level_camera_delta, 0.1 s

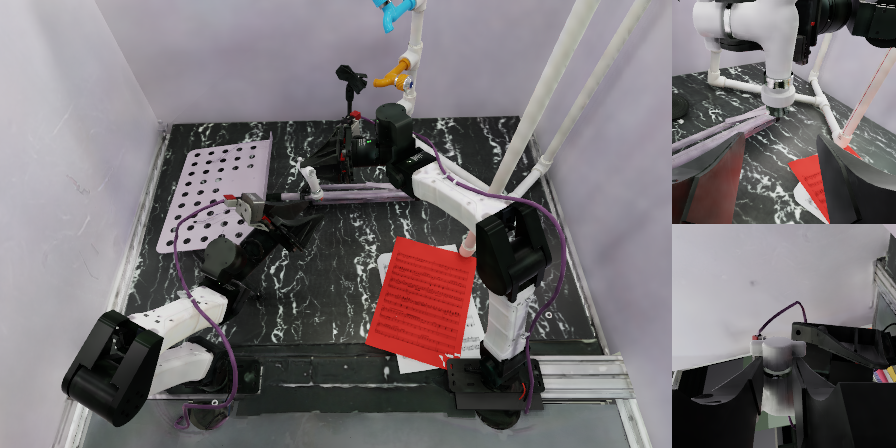R -70 646 526, -99 10 3, 9 97 -22, 21. L -70 705 458, 69 -26 68, 62 -28 -74, 53. Camera 949, -2 86 52, 100 2 0

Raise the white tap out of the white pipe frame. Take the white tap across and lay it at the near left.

R501494499502500501479 L509484515504499499501
